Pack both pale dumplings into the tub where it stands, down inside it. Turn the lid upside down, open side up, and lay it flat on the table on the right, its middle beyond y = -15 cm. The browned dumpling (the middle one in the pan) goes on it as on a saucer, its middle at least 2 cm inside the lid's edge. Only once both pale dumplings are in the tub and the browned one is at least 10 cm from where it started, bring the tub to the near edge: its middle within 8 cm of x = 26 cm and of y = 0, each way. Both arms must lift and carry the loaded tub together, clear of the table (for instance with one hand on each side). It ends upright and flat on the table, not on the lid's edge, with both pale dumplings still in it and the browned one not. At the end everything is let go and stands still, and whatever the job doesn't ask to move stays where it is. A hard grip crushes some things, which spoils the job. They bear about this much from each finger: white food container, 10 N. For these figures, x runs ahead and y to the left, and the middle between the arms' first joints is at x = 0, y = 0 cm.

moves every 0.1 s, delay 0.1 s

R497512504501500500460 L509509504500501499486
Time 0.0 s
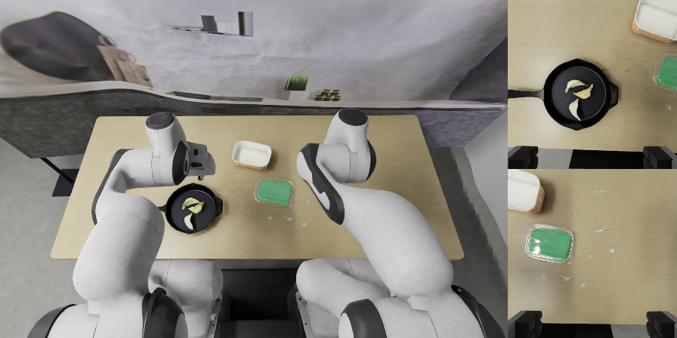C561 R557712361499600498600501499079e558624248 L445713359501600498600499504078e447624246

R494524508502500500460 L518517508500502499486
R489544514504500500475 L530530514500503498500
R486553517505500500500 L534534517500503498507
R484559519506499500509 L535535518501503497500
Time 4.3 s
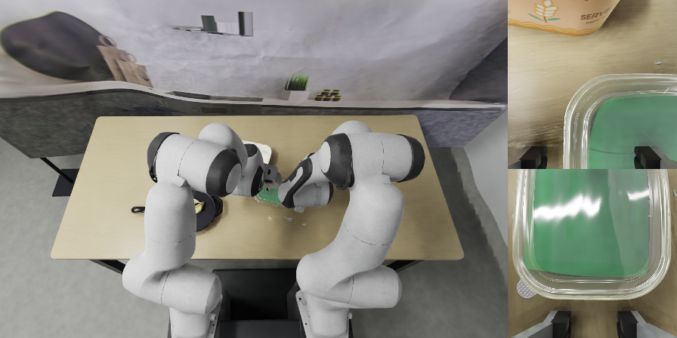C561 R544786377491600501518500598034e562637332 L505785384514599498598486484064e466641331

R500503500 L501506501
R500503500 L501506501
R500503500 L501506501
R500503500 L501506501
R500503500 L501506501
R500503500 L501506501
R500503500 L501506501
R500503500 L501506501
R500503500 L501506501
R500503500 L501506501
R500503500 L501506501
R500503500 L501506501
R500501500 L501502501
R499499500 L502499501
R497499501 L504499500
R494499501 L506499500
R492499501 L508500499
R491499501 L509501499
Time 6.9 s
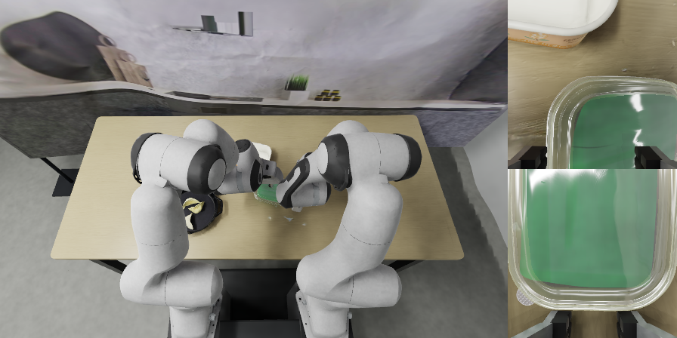C561 R542786378491600501518500598034e560637332 L508776384528596497595472484064e456638330

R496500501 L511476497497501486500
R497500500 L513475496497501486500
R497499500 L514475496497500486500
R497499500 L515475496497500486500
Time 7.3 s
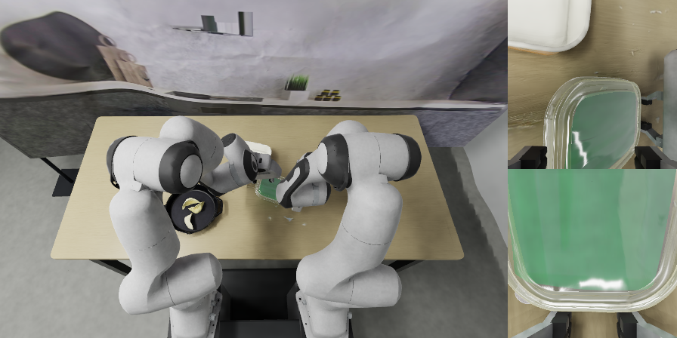C561 R542786378491600501518500598034e560637332 L509766384545589493588455485064e445635327

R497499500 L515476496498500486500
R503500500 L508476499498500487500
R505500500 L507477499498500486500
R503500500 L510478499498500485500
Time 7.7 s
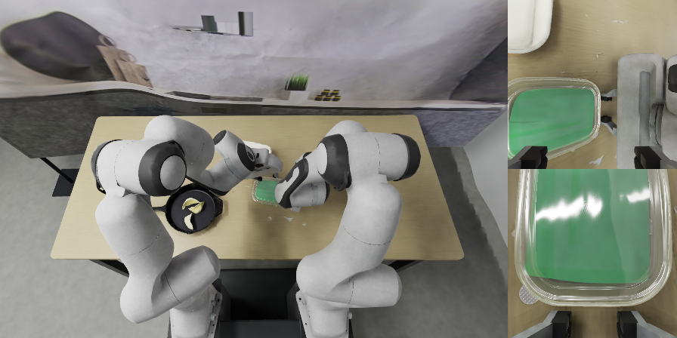C561 R541786378491600501518500598034e560637332 L514757383561579490578439487064e438633324

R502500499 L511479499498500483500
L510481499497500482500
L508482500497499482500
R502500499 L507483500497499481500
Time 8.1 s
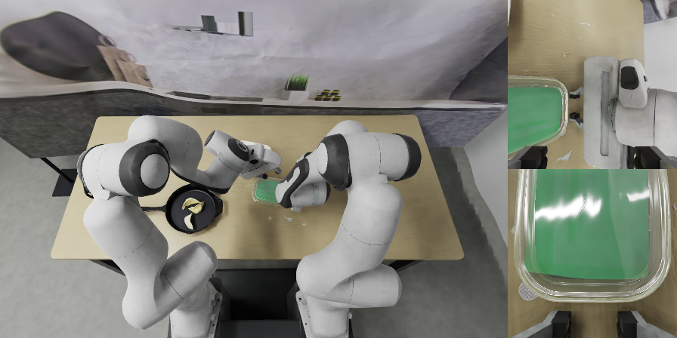C561 R541786378491600501518500598034e560637332 L518749382577563487562422490064e429635324

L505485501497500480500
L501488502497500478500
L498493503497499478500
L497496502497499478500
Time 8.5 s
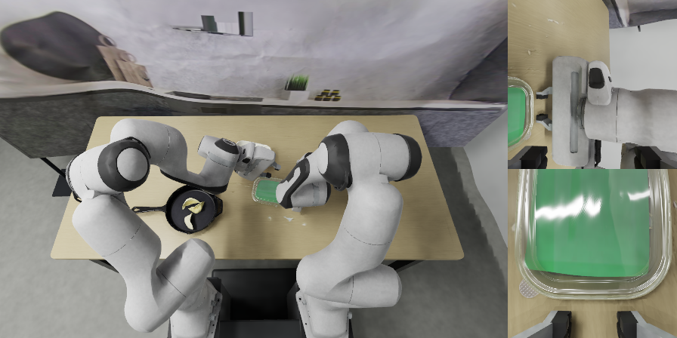C561 R542786378491600502518500598034e561637332 L519743382591538484537407494064e417643328

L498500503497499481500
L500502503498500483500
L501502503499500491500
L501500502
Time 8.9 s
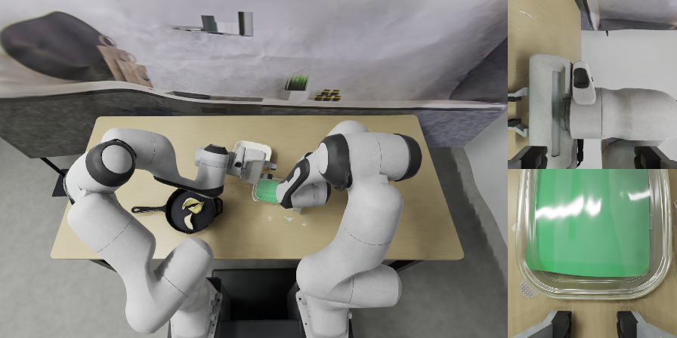C561 R542786378491600502518500598034e561637332 L518744382598511484511401499064e406655332

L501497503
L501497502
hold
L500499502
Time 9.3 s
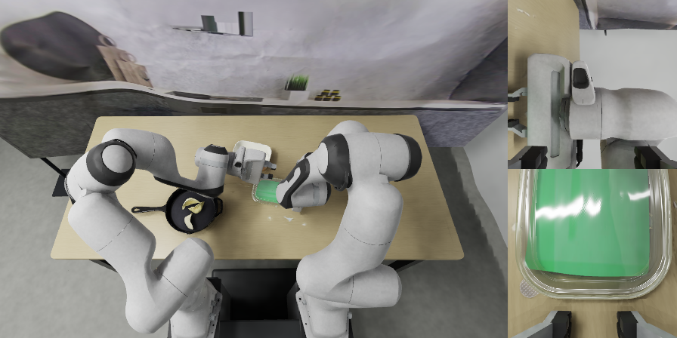C561 R542786378491600502518500598034e561637332 L518744382598512483512401499064e406656333

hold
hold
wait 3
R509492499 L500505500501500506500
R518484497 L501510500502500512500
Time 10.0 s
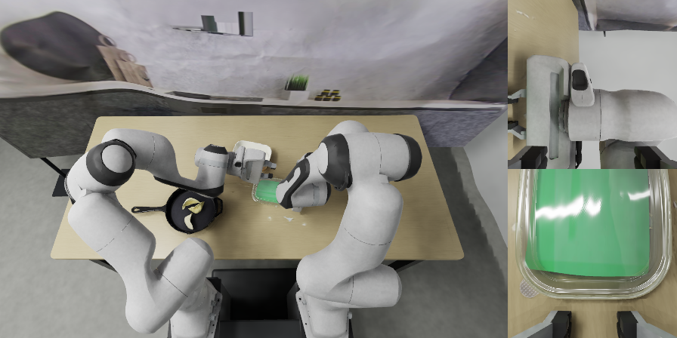C561 R542786378491600502518500598034e561637330 L518744383598513484513401498064e406655333

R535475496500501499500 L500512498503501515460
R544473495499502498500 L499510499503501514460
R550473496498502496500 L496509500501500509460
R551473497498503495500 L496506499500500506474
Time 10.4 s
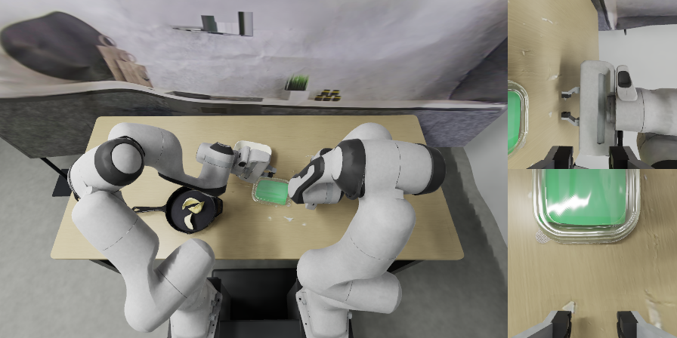C561 R560775376494600501521500598034e566629319 L518748383593532485532405495004e413649332

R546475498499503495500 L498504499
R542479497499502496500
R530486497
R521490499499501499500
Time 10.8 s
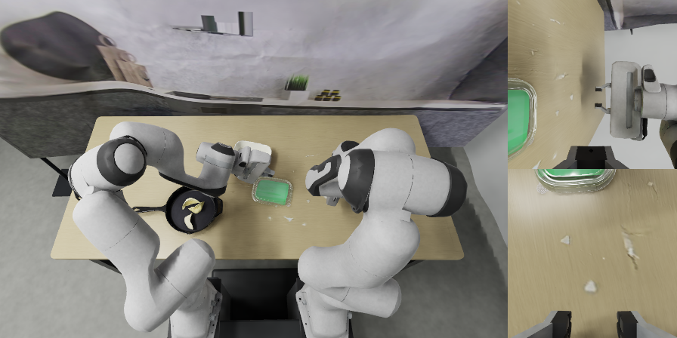C561 R578766375500600501525499597034e567624309 L518749382593534485534406495000e414648332

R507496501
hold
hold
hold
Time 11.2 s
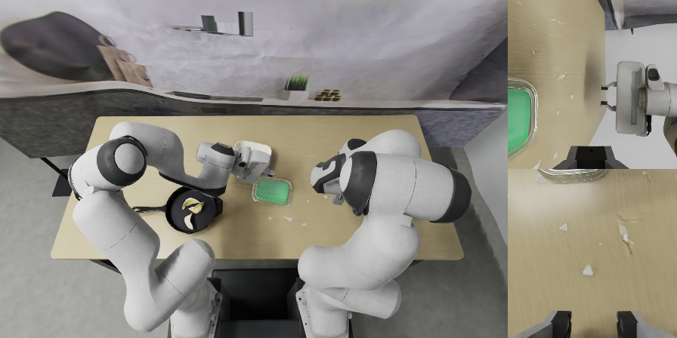C561 R580764375501600500525500597034e567624308 L518749382593534485534406495000e414647331

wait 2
R486503502500499501500 L496505501502500508540
R472505504500498502500 L492511502503500516540
R450508506501497504500 L488519503505500529540
R440509507502496505500 L486524503506500535534
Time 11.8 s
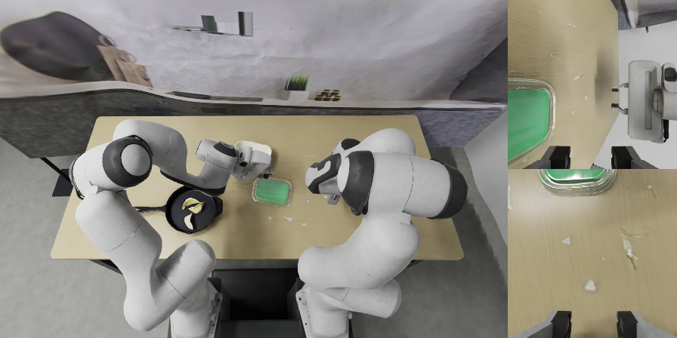C561 R572766376499600500523501597034e566624310 L515753383586550486549413492038e421643330

R438509506502496505500 L482528504507499540518
R442509506501496505500 L481529503506499540508
R460506506501497503500 L481529504506499538500
R473505505501499502500 L483526504505500535500
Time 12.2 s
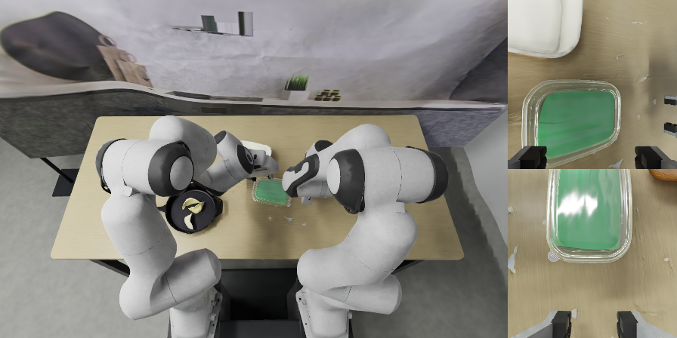C561 R547769378492600501517500599034e562626315 L508764385546588494587453486064e444633324

R491502502 L486520504504500525500
R498501500 L488514504503499518500
L493507503502499508500
L498503500
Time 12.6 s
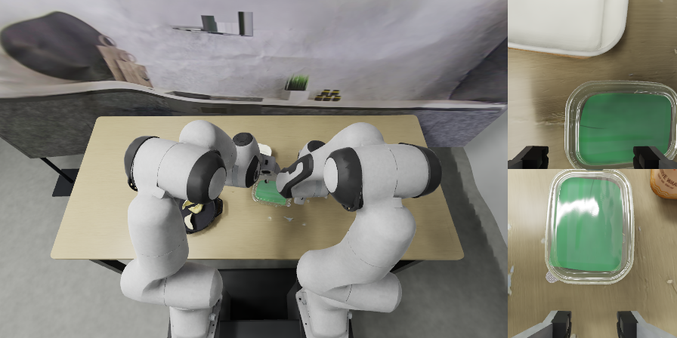C561 R543770379491600502517500599034e561627317 L503771386514599499598486485063e459633323

hold
hold
hold
hold
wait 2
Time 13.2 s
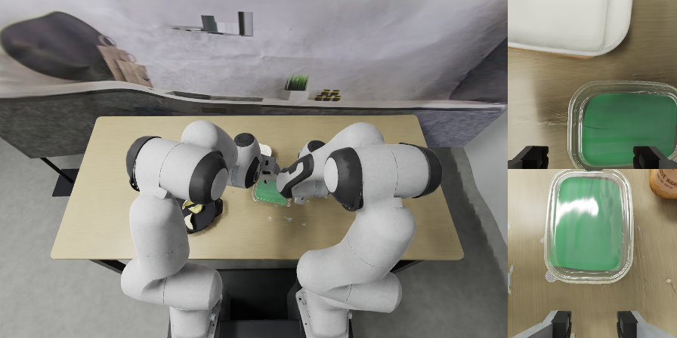C561 R543770379491600502516500599034e561627317 L503771386514599499598485485063e460633323

hold
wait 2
R499516498 L500515499
R498532497 L500529498500501500500
R498539497500501501500 L500535499
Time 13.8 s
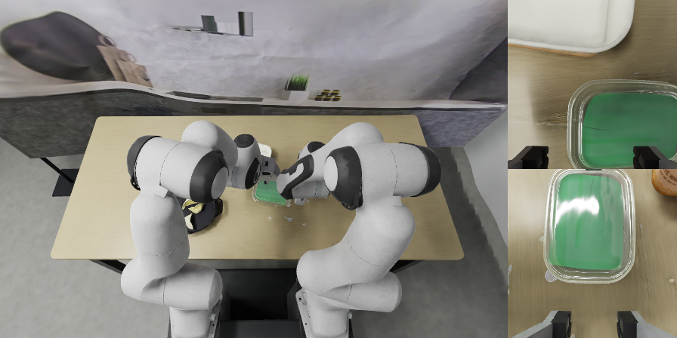C561 R542776378491600502516500599034e561630321 L502776385515599498598485485063e460635326

R499532501 L501528501
R501514503 L501512502
R499506502 L500505501
R499502501 L499502501
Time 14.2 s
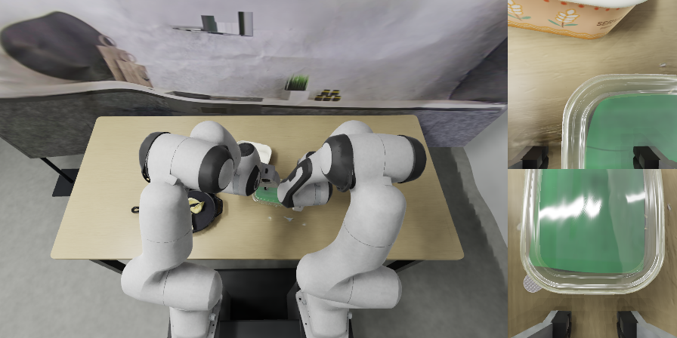C561 R542785378490599502517500599034e562637330 L503784385515599499598485484063e462641332

R500503501 L500502501
R500503501 L500503501
R499503501 L500503501
R500503501 L500503501
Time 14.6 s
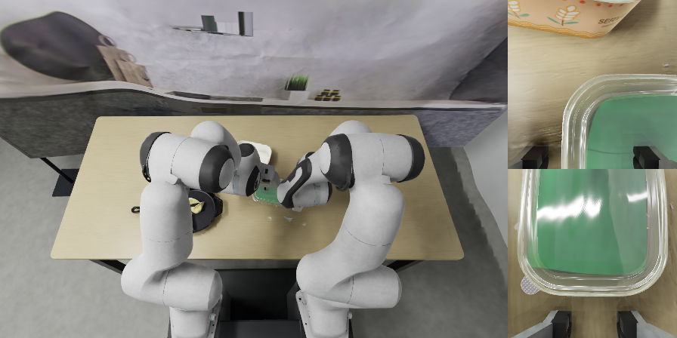C561 R542785378490599502517500599034e562637331 L503785385515599499598485484063e462641333

R500503501 L500504501
R500503501 L500505501
R499503501 L500506501
R499503501 L500506501
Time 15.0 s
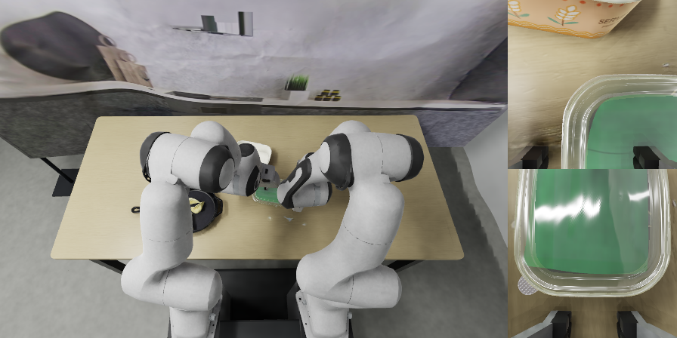C561 R542786378490599502517500599034e562638332 L503785385515599499598485485063e462641333

R499503501 L500507501
R499503501 L500507501
R499503501 L500507501
R499503501 L500507501
R499503501 L500507501
R499503501 L500507501
R499503501 L500507501
R499503501 L500507501
R499503501 L500507501
R499503501 L500507501
R499503501 L500507501
R499503501 L500507501
R499503501 L500507501
R499503501 L500507501
R499501501 L500504501
R498498501 L501501501
R496499502 L503501500
R494499502 L506501500
R492499502 L509501499
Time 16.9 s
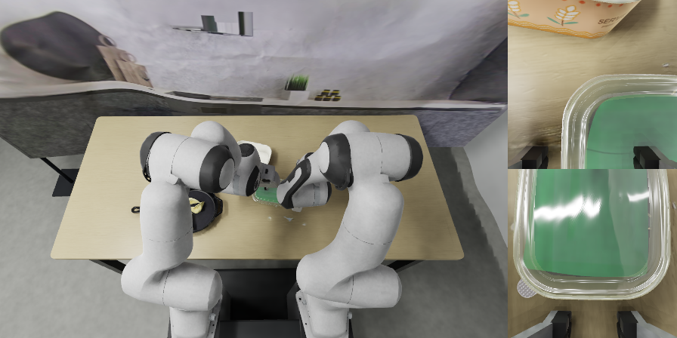C561 R542786378490599502517500599034e561638332 L503785385515599499598485485063e462641333

R491499502 L511501499
R493500502 L507501499
R494500501 L505501500
R494500501 L505501499
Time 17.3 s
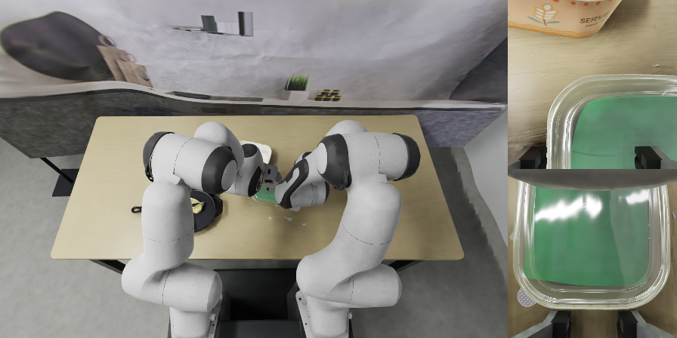C561 R540786378490600502517500599034e560638332 L505785385515599499598485484065e463641332

R494500501 L505501499
R495500501 L505501499
R495500501 L505501499
R495500501 L505501499
R495500501 L505501499
R495500501 L505501499
R495500501 L505501499
R495500501 L505501499
R495500501 L505501499
R495500501 L505501499
R495500501 L505501499
R495500501 L505501499
R495500501 L505495499499501497500
R495500501 L505489499498501494500
R494500501 L505479499498500490500
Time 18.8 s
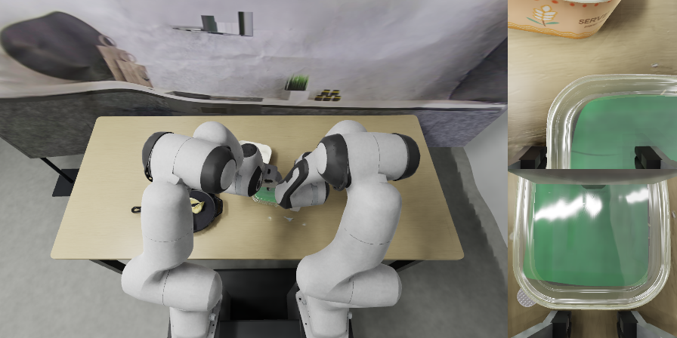C561 R540786379490600502517500598034e560638332 L505784385517599498597483484065e461641332

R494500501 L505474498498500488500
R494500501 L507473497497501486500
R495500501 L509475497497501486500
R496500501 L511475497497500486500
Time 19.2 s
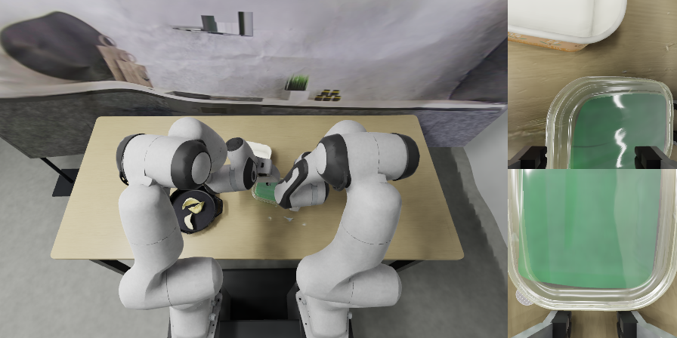C561 R540786379491600502517500598034e560638332 L505774385533594496593467485065e448638331

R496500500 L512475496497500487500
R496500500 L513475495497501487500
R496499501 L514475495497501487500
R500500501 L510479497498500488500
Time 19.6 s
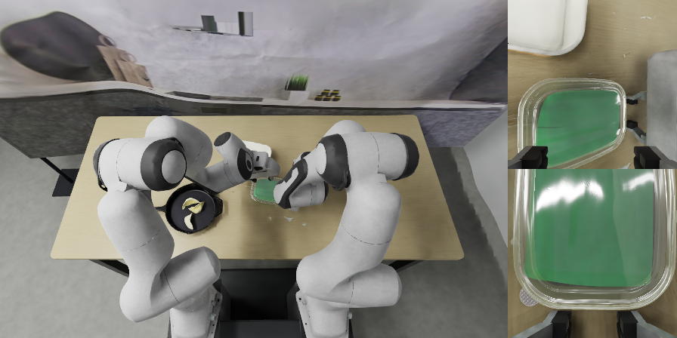C561 R538786379490599502517500599034e560638332 L510764384550586493585450486063e437636328

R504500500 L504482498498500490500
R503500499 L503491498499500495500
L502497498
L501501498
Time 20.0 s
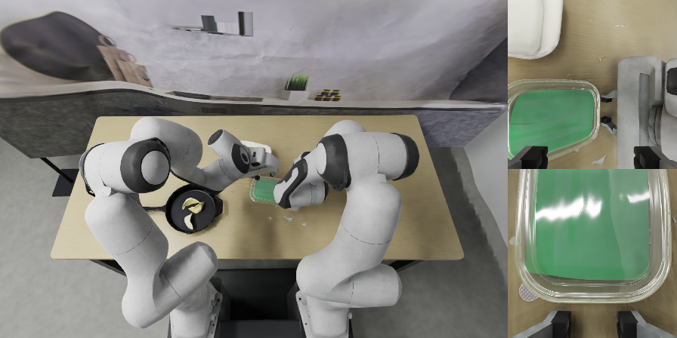C561 R539786379490599502517500599034e560638332 L511758384559580491579440487063e430636326

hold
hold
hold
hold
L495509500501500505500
